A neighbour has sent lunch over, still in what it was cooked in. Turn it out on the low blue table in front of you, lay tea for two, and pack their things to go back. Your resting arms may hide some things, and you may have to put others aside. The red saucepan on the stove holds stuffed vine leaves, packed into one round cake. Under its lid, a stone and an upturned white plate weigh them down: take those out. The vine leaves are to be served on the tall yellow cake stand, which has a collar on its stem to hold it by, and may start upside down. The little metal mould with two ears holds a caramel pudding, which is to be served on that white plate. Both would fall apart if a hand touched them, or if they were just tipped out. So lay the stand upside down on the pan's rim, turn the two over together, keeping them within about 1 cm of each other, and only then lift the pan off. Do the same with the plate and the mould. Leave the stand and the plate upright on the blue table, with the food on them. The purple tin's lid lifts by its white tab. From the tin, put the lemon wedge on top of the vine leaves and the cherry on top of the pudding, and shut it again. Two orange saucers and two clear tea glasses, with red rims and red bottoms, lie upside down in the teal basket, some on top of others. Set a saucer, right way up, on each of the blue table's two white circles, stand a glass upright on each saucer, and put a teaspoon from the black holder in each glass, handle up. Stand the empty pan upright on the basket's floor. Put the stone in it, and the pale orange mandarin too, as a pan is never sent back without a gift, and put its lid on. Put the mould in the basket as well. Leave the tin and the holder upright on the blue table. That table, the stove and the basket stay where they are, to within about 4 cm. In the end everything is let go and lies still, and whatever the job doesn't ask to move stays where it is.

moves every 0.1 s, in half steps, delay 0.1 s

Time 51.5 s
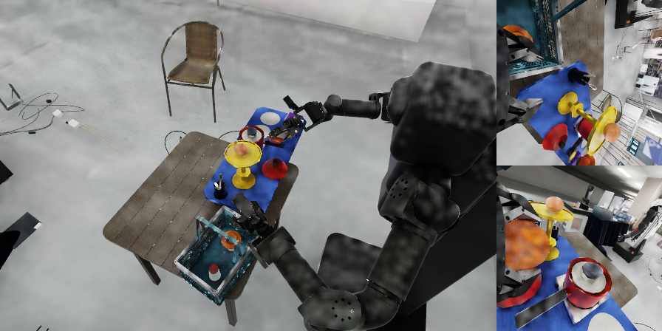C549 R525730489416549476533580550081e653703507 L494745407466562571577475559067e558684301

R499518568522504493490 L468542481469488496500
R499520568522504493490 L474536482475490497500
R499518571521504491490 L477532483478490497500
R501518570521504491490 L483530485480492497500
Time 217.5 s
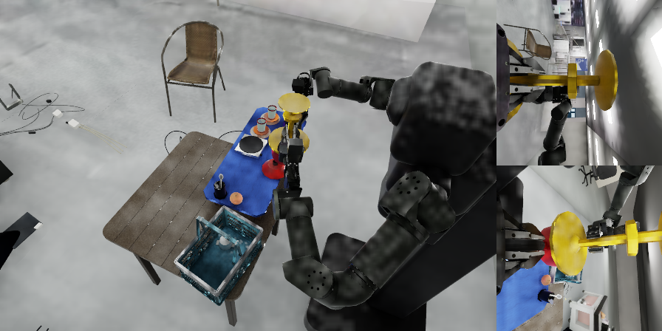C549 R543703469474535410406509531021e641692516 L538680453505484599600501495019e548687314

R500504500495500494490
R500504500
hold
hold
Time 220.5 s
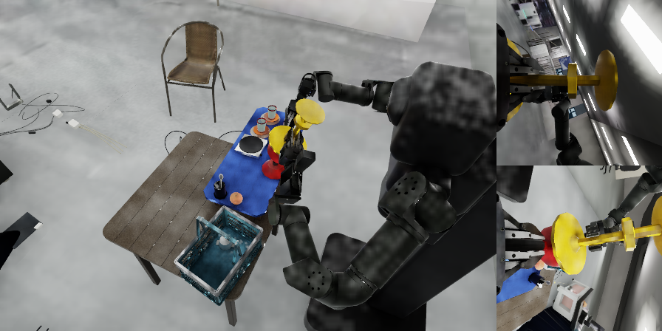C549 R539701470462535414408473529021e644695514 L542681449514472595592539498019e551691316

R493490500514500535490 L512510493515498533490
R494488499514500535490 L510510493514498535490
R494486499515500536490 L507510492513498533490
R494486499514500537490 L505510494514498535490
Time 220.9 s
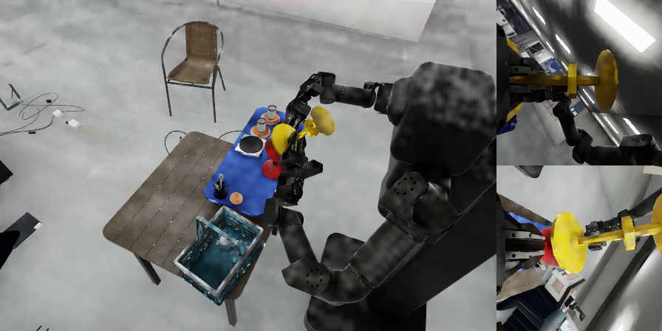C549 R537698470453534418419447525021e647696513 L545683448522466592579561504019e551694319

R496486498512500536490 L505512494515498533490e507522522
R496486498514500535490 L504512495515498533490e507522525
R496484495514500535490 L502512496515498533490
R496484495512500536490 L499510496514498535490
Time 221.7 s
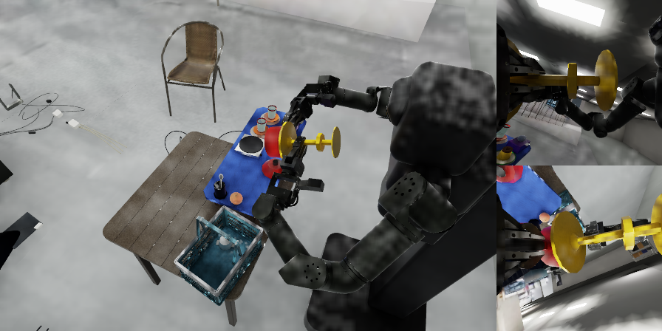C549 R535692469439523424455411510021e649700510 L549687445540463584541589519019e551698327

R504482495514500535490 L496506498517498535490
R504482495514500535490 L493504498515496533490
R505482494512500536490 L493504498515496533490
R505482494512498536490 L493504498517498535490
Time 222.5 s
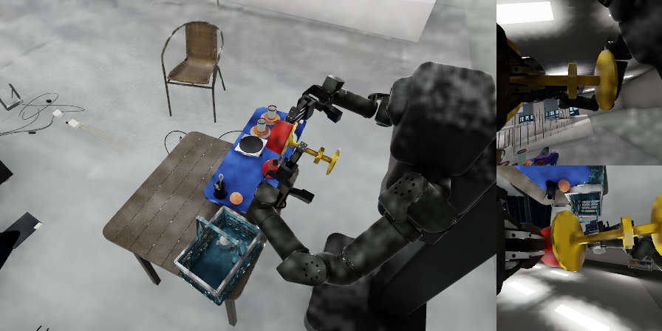C549 R537684467432505427505401489021e648706504 L550693443557472577493592539019e550699333

R512482489515498536490 L493498500518498537490
R513484490514498537490e487530460 L493500498518498537490
R513484490512500536490e486532455 L492500499518498537490
R513486490512500536490 L492500499517498535490
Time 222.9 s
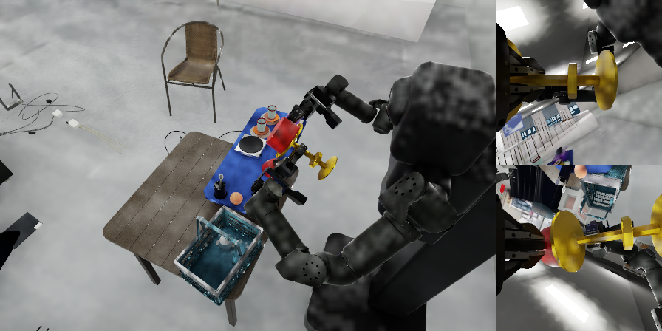C549 R539680466432495427531408478021e646711498 L549694442564479574469582549019e548697332

R516486491514500535490 L492498499517500535490
R516488491514500535490 L492500499518500537490
R517488489514500535490 L490500500518500537490
R517490489514498535490e525508486 L492500499517500535490
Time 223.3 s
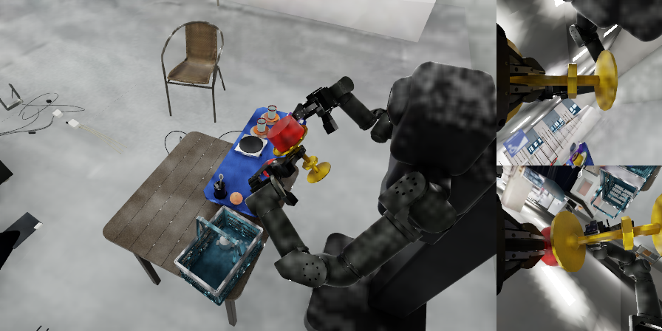C549 R542677464435484426556424468021e645716489 L548696442568490572448563558019e547696330

R517492487515498536490e536504498 L492498499515498536490
R519496485515500536490 L493500500515500536490
R519496483514500535490 L493500500517500535490
R518498484514498535490 L493500500517500535490
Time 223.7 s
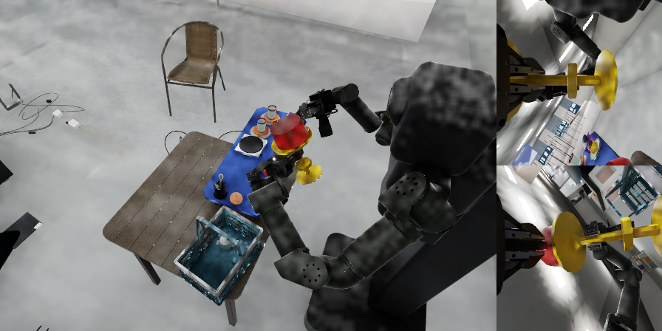C549 R545675462440476424572443461021e649717487 L546696442569499572435543563019e547694329

R518500484514498535490 L492498499515500536490
R516502485513498530490 L493498500513500533490
R512502489509500518490 L496496501510502520490
R512504489509500518490 L497496500510502520490
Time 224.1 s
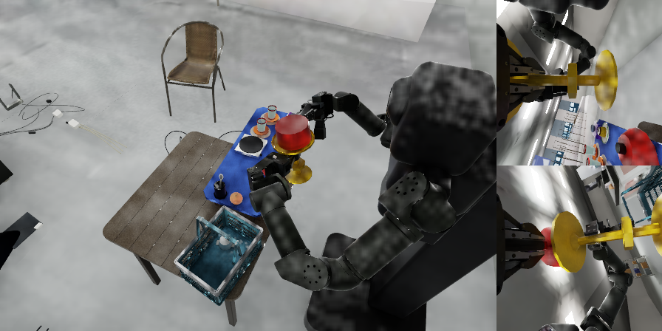C549 R548674460447470421583464457021e653718485 L544697442568508573428521566019e547693327

R513504490512500526490 L493498500512500526490
R512504489510498523490e513500500 L496496501510500523490
R508504491506498518490e510498503 L497496500509500518490
R510506493508500517490 L496496501509500518490
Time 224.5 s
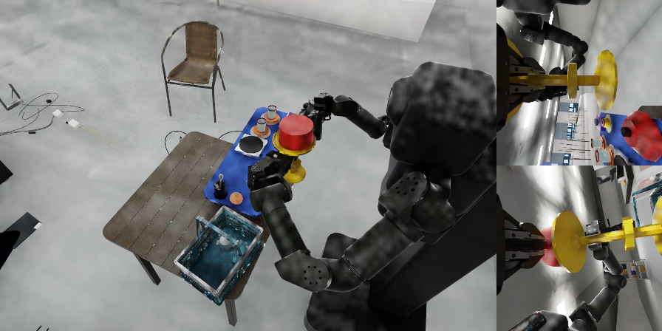C549 R551673458452467419588483456021e655719484 L543696442567515573426503567019e547693326

R505506494506500508490 L498498501506500511490
R502506496 L501498502
R500504497
R500504497
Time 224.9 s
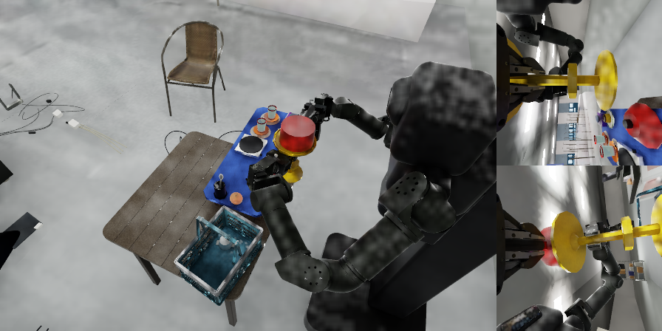C549 R552674458454467418588487455021e656719484 L543697442566516573426498567019e547692326

R500504497
R500504497
R500504497
R500504500
R500504500
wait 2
R500496500
R500488500
R500470500
R500456500
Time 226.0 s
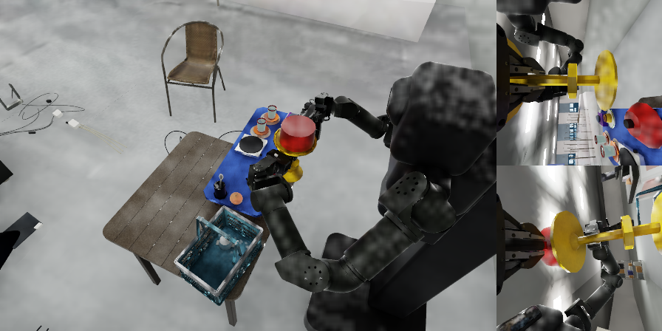C549 R552672457453468418588486455021e655718485 L543696442566516574426498567019e547692326

R501448502
R501448502
R501442504
R502438503
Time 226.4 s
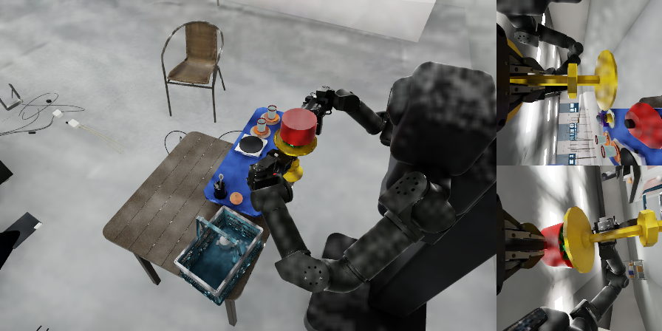C549 R551663457453468418588486456021e651717488 L543696442566516574426498567019e547692326

R501446502
R501456502
R501472502e495490516
R502486503e501494512
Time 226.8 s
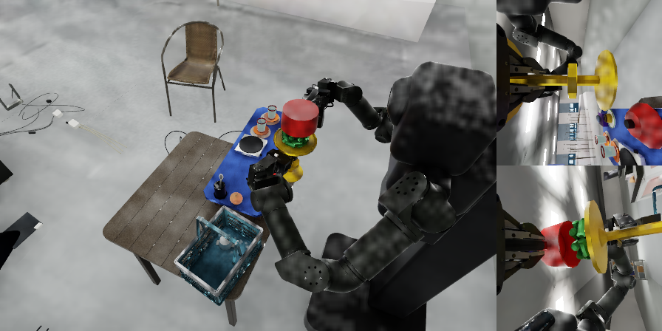C549 R551655457453468418588486455021e648716490 L543696442566516574426498567019e547692326

R501496502
R500496500
R500496500
R501496502
R501496502
R501496502
R501496502 L496502495
R501496502 L493502490
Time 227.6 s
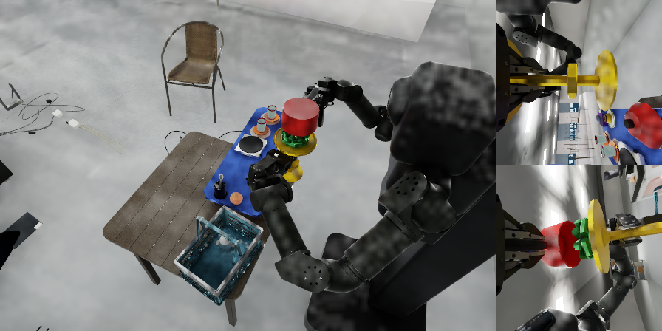C549 R552655457454468418588487455021e648715492 L543696442566516573426498567019e547692326

R501496502 L482508486
L475512481
L467520490499494498490
L459522499500490500490
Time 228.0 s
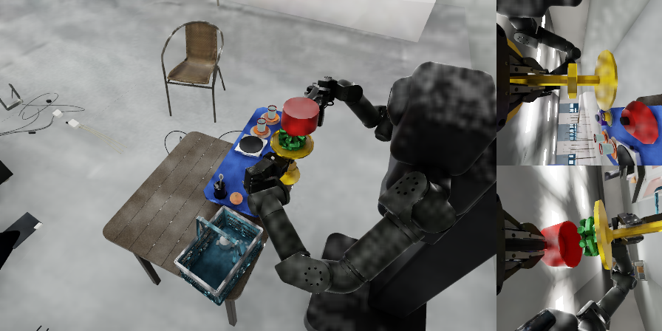C549 R552654458453467418588487455021e648715492 L538698440565516574425498566019e547692325

L453526518500478500490
L453524534500466500490
L456526538499466498490
L458526540500468497490
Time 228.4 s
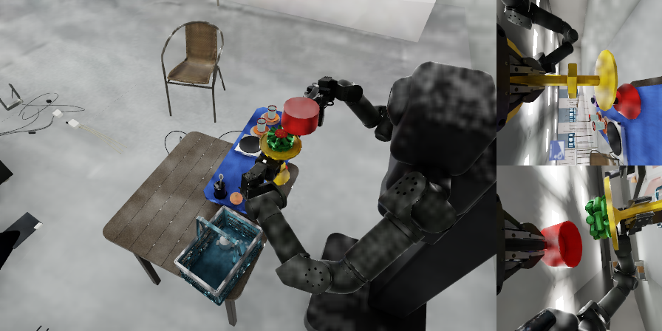C549 R552654458454467418588487455021e648715492 L529703444551516584415498552019e548694325

L456526544502468499490
L456528544500470500490
L456528544500470500490
L456528544499470498490
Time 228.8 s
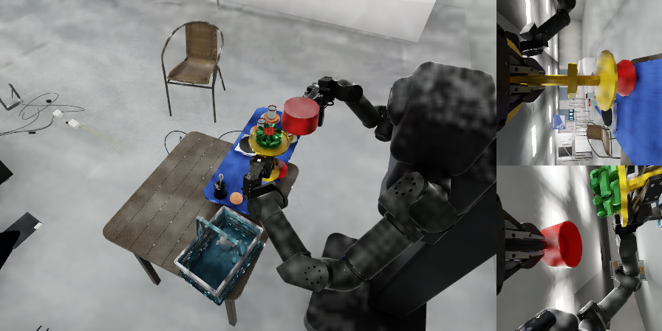C549 R552654458454467418588487455021e648715492 L518707453530516594405498531019e549697329

L458530544500470497490
L458528544502470499490
L461528545500470500490
L460528546500470500490
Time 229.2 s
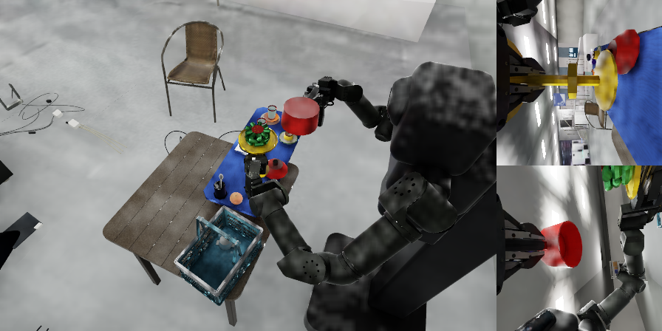C549 R552654458454467418588487455021e648715492 L508713462507516598400498508019e550700335

L460528546500470497490
L460528546500470497490
L461528548500470500490
L461528548500470500490
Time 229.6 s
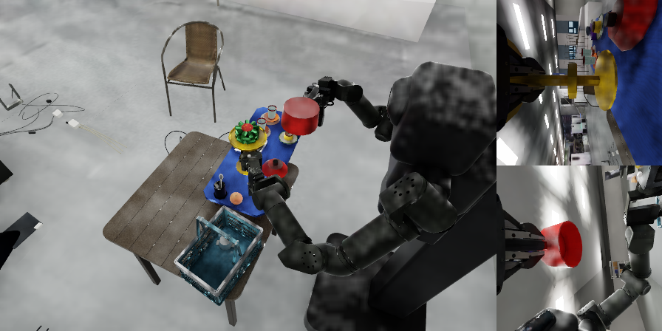C549 R552654458454467418588487455021e648715492 L498718470484516597401499484019e552704343

L466522544502474499490
L468518540501474502490
L473516533501476502490
L482514529500480500490e501498537
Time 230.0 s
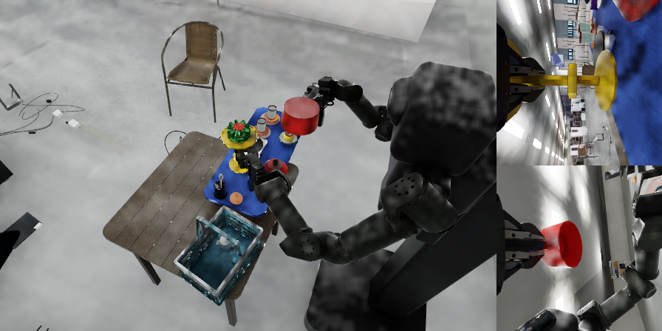C549 R552654458454467418588487455021e648715492 L489724478464516592407499464019e554706353

L489516521500488500490e495492526
L492516516
L494516512
L496514511
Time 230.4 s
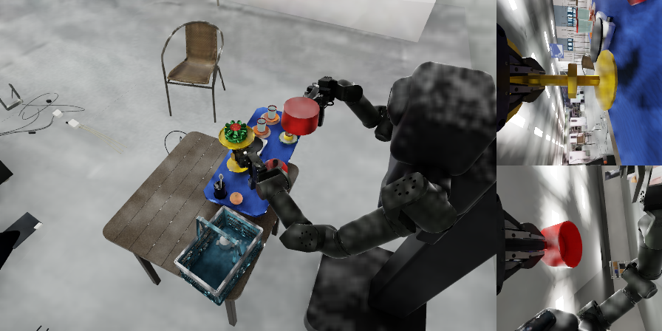C549 R552654458454467418588487455021e648715492 L486729481457517589410499457019e554705359

L497512510
L499512506
L501506504e490490500
L502506503e489490498
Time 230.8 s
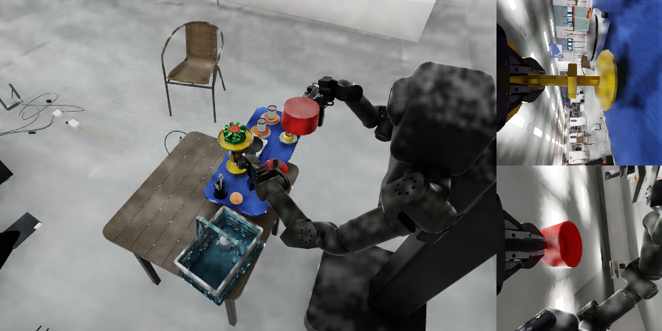C549 R552654458454467418588487455021e648715492 L486731482457517589410500457019e554705361

L501510502
L500510500
L502508503
L505506504
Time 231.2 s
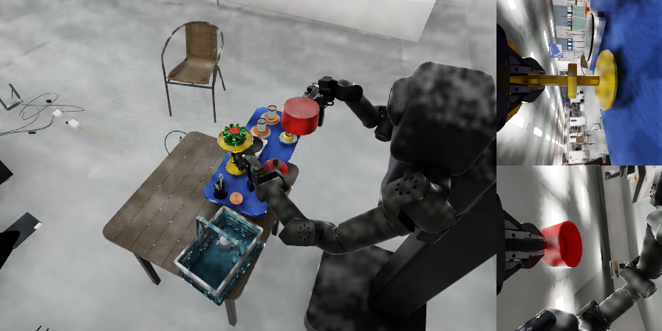C549 R552654458454467418588487455021e648715492 L485733482457517589410499457019e553704361

L504504502
L504500502e493494498
L505500504e493494498
hold
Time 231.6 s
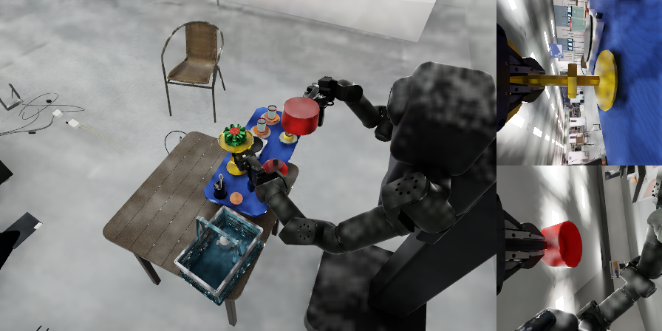C549 R552654458454467418588487455021e648715492 L486734482458517589410500457019e553704361

hold
L499496498
L499496498
hold
L501496502
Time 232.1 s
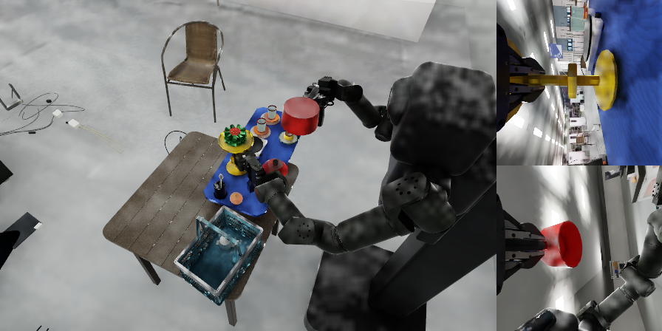C549 R552654458454467418588487455021e648715492 L486734482458517589410499457019e553704361

L501496502
hold
hold
hold
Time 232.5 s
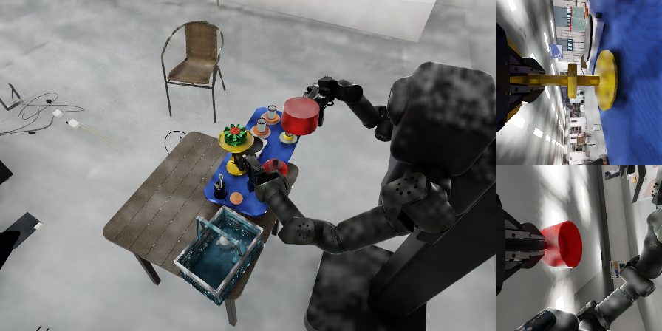C549 R552654458454467418588487455021e648715492 L486734482458516589410499457019e553703361

hold
L500504500
L500508500
L500512500
L504512502
L504512502
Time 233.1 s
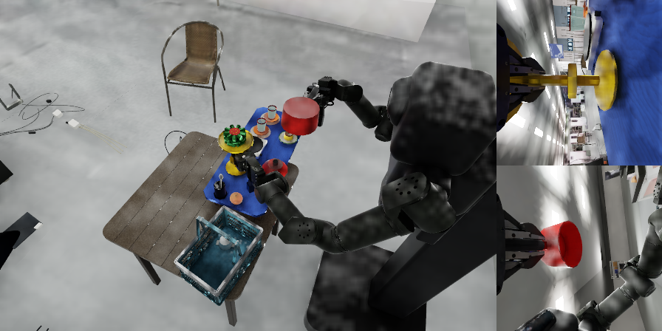C549 R552654458454467418588487455021e648715492 L485735482457516589410499457019e553704362

L504514502
L504516502
L504516502e495494504
L506516501e492492503
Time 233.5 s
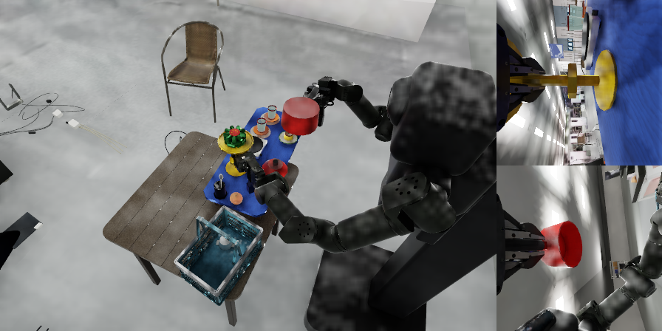C549 R552654458454467418588487455021e648715492 L485736482457515589410499457019e553704363

L504518499
L503518498
L500500500500500500490
hold
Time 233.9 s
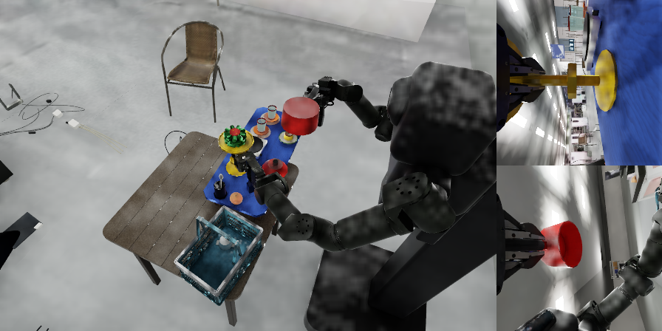C549 R552654458454467418588487455021e648715492 L485736483457514589410499457019e552703363

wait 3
R499500498498500497490 L500502500500500500530
R499502498497500492490 L500502500500500500530
R500504500496498485490 L500504500500500500525
R501506502494498479490 L502508499499500498508
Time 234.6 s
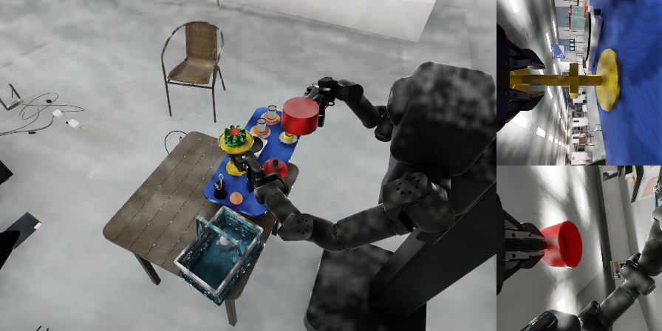C549 R552654457453467418588483456021e648715492 L485735483457513589410499457043e552702363

R498506504491498472490 L504508492
R497508502489498466490 L508506484
R498508504490498464490 L513506465
R499510506489498466490 L521508451e491500436
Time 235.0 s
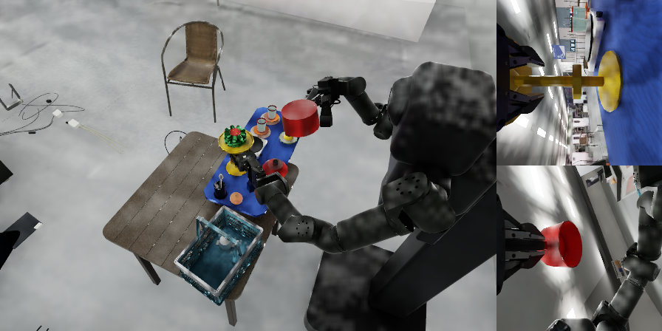C549 R551656457448472420583460460021e647713494 L486734481458513590409499458048e552703360

R498512507489500466490 L527508439e493500422
R498514507488500464490 L533508435
R498514507486500465490 L530508437497500500535
R496518505485500464490 L525514441496500498535
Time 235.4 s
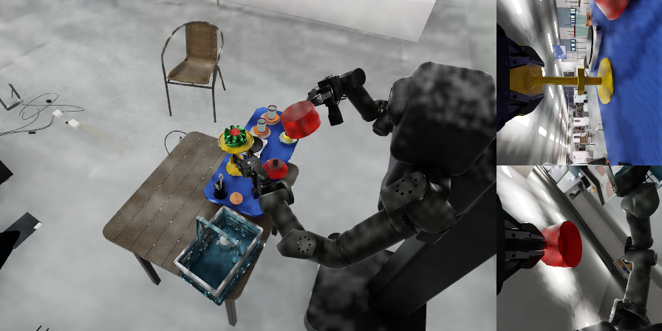C549 R551657458441479422568435466021e648711498 L492731469457512590410499457058e551703345

R498522504485500464490e531480527 L518516454501498482524
R499524506483502465490 L511518462505496466507
R499526506483502465490 L505516471508496461500
R498528504483502465490 L501518474508496461500
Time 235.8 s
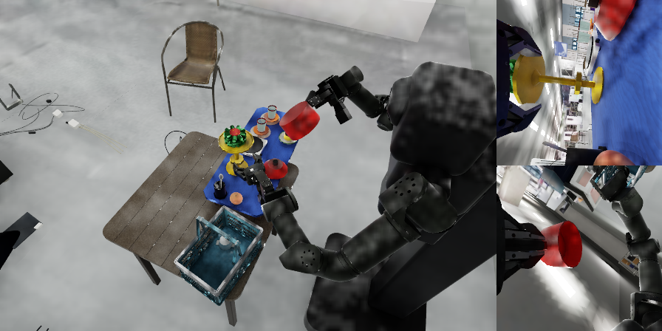C549 R550661459436484425549416476021e653708502 L494732462459517589412517456082e552703337

R498528504483504465490 L499518478506494462500
R501530504480504465490 L499518478508494464500
R502530503480504465490 L499516478508494464500
R501532504482504466490 L500520477506494462500
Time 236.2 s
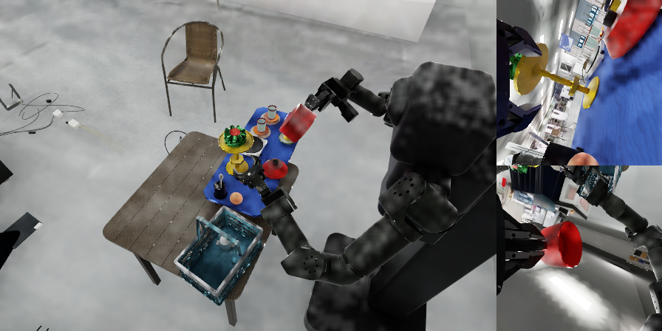C549 R550665461430490429526404487021e660705504 L494734459460522589422543455082e554703334

R504530505480504467490 L499516478505492464500
R502532506480504467490 L497518477505492464500
R501534504479506469490 L499516478508492464500
R501534504479506469490 L497518477508492464500
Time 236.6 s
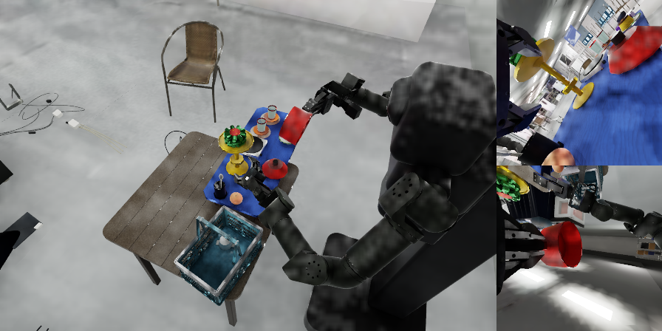C549 R549670463426496433506400500021e665704504 L494735456462526589436562454082e555704332

R505534504479506469490 L500518477505492464500
R504534505479508469490 L497518477505490464500
R502534506478508471490 L499516478505490464500
R502534506477508473490 L501518479505490464500e503500490
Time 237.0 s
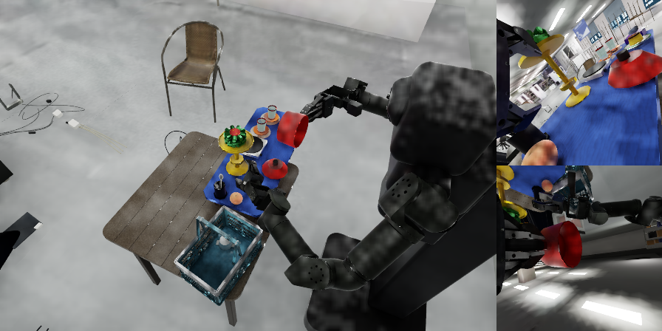C549 R549677465422502437484403516021e671704502 L493737452464531588457578455082e556704331

R502536506475510471490 L500518480505488464500
R502536503475510471490 L500518480505488464500
R501536502477510473490 L501516482506488465500
R500538503475512474490 L502516483506488465500
